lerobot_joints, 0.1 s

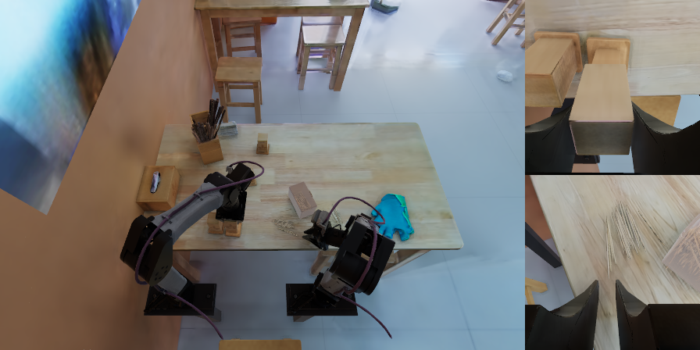R joints -33 87 31 -54 -66 -111, 198 -188 49, 37 85 -38, 91 -41 -2, 16. L joints -35 92 69 -59 -7 -29, 235 72 99, 19 2 -98, -9 -100 -4, 42. Camera -126 -45 990, 52 1 -86, 0 -100 -1
{"right_j1.pos": -32.8, "right_j2.pos": 86.9, "right_j3.pos": 30.9, "right_j4.pos": -54.4, "right_j5.pos": -66.1, "right_j6.pos": -111.3, "right_grip.pos": 18, "left_j1.pos": -34.7, "left_j2.pos": 92.2, "left_j3.pos": 69.2, "left_j4.pos": -58.8, "left_j5.pos": -7.4, "left_j6.pos": -29.1, "left_grip.pos": 49}

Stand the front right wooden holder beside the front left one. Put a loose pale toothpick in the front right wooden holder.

{"right_j1.pos": -32.9, "right_j2.pos": 86.9, "right_j3.pos": 30.9, "right_j4.pos": -54.4, "right_j5.pos": -66.1, "right_j6.pos": -111.3, "right_grip.pos": 17, "left_j1.pos": -34.6, "left_j2.pos": 93.1, "left_j3.pos": 68.0, "left_j4.pos": -57.3, "left_j5.pos": -7.2, "left_j6.pos": -28.9, "left_grip.pos": 30}
